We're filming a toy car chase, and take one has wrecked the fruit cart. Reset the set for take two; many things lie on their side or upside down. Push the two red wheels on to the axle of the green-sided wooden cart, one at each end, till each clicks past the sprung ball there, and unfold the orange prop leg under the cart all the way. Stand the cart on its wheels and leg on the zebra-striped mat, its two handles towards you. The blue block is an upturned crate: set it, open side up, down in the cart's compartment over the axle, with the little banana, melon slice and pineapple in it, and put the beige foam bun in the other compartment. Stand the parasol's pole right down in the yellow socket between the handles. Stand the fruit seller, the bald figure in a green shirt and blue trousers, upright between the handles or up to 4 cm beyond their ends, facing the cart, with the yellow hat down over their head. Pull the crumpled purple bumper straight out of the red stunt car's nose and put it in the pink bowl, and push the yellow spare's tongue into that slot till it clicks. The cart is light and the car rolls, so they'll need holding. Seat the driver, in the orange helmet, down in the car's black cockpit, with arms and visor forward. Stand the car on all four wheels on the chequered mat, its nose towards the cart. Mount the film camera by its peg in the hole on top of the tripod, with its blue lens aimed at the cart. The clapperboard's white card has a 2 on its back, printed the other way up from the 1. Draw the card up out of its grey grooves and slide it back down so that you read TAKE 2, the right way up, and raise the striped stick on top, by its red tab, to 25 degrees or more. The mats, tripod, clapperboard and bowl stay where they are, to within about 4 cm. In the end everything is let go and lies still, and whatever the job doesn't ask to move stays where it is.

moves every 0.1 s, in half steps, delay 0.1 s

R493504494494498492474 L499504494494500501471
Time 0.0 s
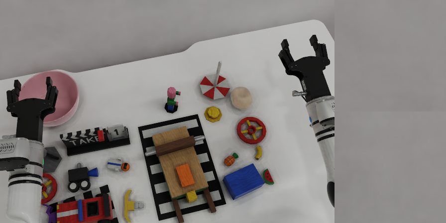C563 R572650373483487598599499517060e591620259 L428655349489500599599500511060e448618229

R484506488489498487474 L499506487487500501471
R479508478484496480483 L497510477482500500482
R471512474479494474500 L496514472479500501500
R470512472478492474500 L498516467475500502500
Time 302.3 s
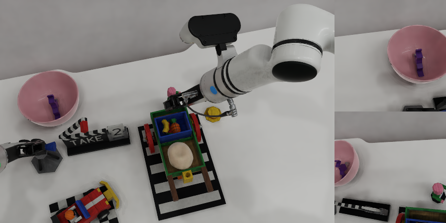C563 R505659338460588526587527542036e589577303 L425667317496587550600499508059e415596224

R506526524516492485500
R505522520513494491500
R505524522513494491500
R506526518511494490500
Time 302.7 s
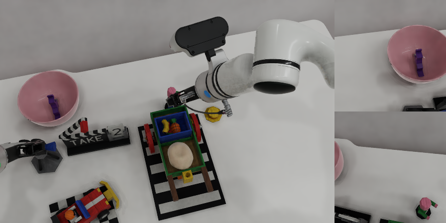C563 R507664344467588535586513549036e584578303 L425667317496587550600499508059e415596224

R503520515508494492500
R502514511506496493500
R500510508505496495500
R501510506505496497500
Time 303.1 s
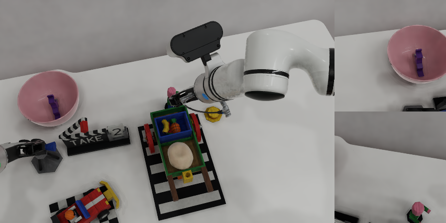C563 R508668348471587539586505551036e581579303 L425667317496587550600499508059e415596224

R502512507505496497500
R504514507505498495500
R502514507505498495500
R500510502
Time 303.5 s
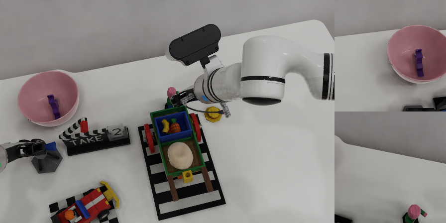C563 R509670349473587542585501553036e580580302 L425667317496587550600499508059e415596224

R498504500
hold
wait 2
R489514512
R482526524
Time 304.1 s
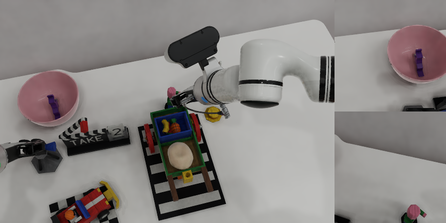C563 R508671351473586542584500554036e578582302 L425667317496587550600499508059e415596224

R477532527498500500500
R479530526
R483524520
R486520515
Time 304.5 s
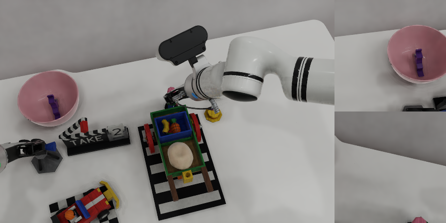C563 R505677356473587542584500554036e572584300 L425667317496587550600499508059e415596224

R489518510
R492516508
R492514506
R493506502
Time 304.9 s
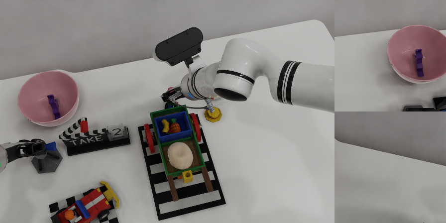C563 R504681358474587542584500554036e567587299 L425667317496587550600499508059e415596224

R493506502
R493510504
R493512504
R493508504
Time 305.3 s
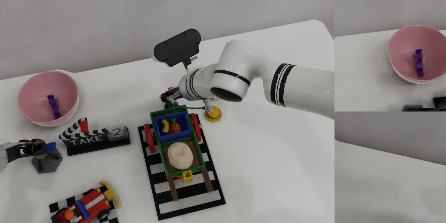C563 R503683359474587542584500554036e565588298 L425667317496587550600499508059e415596224

R495502503
hold
hold
hold
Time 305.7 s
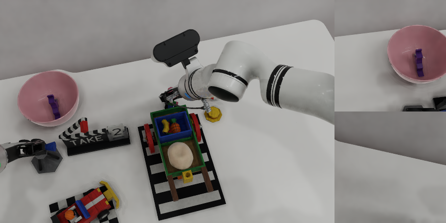C563 R502684359473587542584500554036e564588297 L425667317496587550600499508059e415596224

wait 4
R500500500500498498464
R500500500500498498464
R500502498500500500477
R500502498500500500481
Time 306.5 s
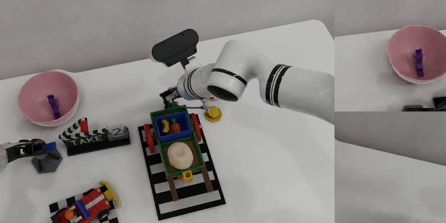C563 R502683359473587542584500554019e563588297 L425667317496587550600499508059e415596224

R502502499500500500481
R502502500500500500481
hold
hold
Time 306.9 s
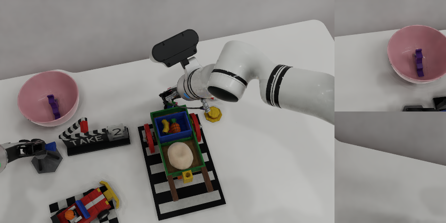C563 R502683359473587542584500554019e564588297 L425667317496587550600499508059e415596224

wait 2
R502476499
R500450498
R499416506
R495398505
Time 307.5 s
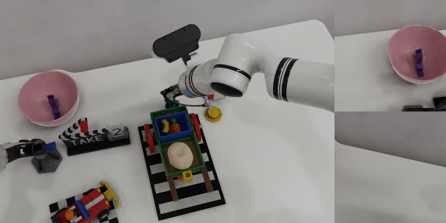C563 R503678358474587541584500554019e567584299 L425667317496587550600499508059e415596224

R493384504502496500490
R494378501500494500490
R497402485499482494490
R499430471498470489490
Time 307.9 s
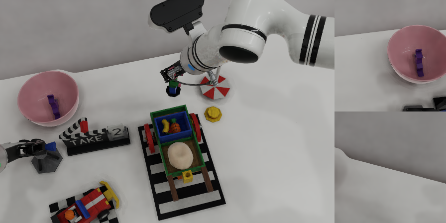C563 R503655357474588539581498559020e572572304 L425667317496587550600499508059e415596224

R502466459495466488490
R503482464494466490490
R504492460494464492490
R503492462496464493490
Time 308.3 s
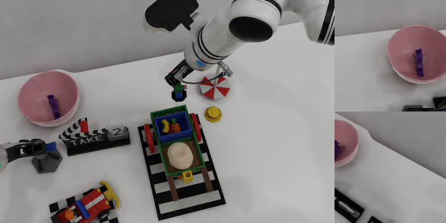C563 R504651348473592528562495579020e575567305 L425667317496587550600499508059e415596224

R506494460496464493490
R504494460495464495490
R504494460495464495490
R505494462495464495490
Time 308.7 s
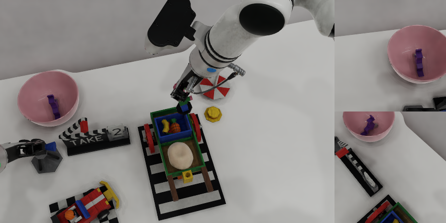C563 R506651339472595517537495593020e578566306 L425667317496587550600499508059e415596224

R504494460495464497490
R505494462494466499490
R506496460494464499490
R506496460494464499490
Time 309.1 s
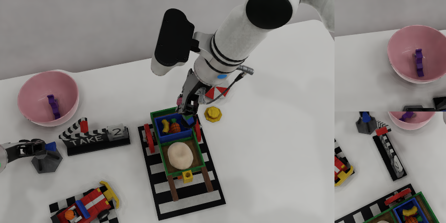C563 R507651330472596505510498599019e579566306 L425667317496587550600499508059e415596224

R505494462494464501490
R503494462493464502490
R503496462495464503490
R504496460495464503490
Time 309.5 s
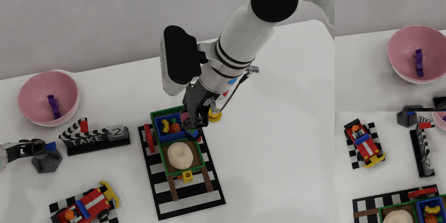C563 R509651323472596495486501599019e580567306 L425667317496587550600499508059e415596224

R502496457495464505490
R502496457492462506490
R504496458492462506490
R504496460494466507490
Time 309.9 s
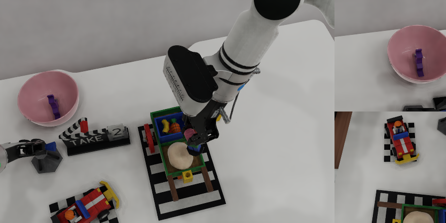C563 R510651313473594481455505589019e580569305 L425667317496587550600499508059e415596224

R502496459494466509490
R502496457494464509490
R504496458493464511490
R504496458493464513490
